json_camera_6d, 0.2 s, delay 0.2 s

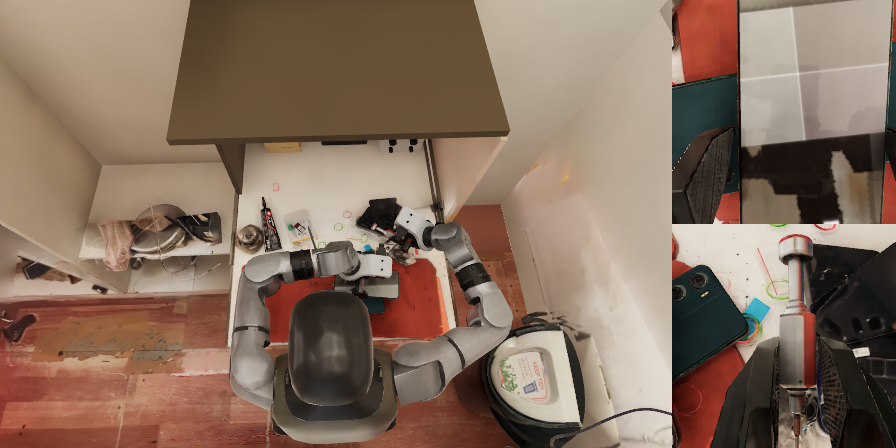R 145 29 988, -63 -2 78, 48 -80 36, 17. L 76 141 972, 37 44 82, -8 89 -44, 73. Camera 990, 1 -43 -90
{"right": {"position": [0.145, 0.029, 0.988], "rotation": [-0.617, -0.597, -0.512, 0.476, -0.802, 0.361], "gripper": 0.017}, "left": {"position": [0.076, 0.141, 0.972], "rotation": [0.925, -0.094, -0.368, -0.084, 0.894, -0.441], "gripper": 0.073}}

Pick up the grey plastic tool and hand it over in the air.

{"right": {"position": [0.149, 0.025, 0.986], "rotation": [-0.612, -0.599, -0.516, 0.487, -0.800, 0.350], "gripper": 0.001}, "left": {"position": [0.078, 0.145, 0.994], "rotation": [0.926, -0.118, -0.358, -0.054, 0.898, -0.437], "gripper": 0.082}}
